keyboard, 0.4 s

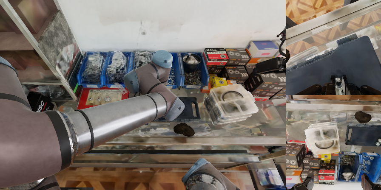R 371 332 291, 2 87 49, -100 2 -1, 87. L 54 682 371, -4 100 -8, -91 0 41, 16. Camera 765, -1 84 54, 100 1 0

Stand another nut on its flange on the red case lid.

L> r1 x16
